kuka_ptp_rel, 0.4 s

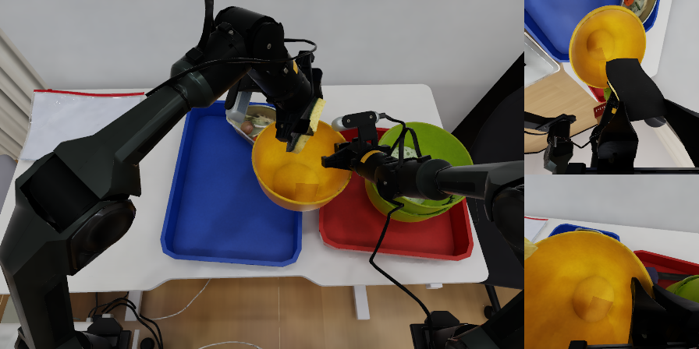R joints 20 106 -42 7 -16 1, 403 -166 194, 68 21 -70, 23 -97 -6, 8. L joints -42 118 -118 -11 68 -109, 363 -71 372, 16 -46 -88, 91 -28 31, 55. Camera 7 17 849, 45 -1 -89, -1 -100 0

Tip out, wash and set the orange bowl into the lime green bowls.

R: PTP_REL {A1 -0.11, A2 -0.08, A3 -0.09, A4 -0.62, A5 0.48, A6 0.66}
R: GRIP(0.0)
L: PTP_REL {A1 -0.06, A2 -0.02, A3 0.14, A4 0.00, A5 -0.10, A6 -0.02}
L: GRIP(17.9)
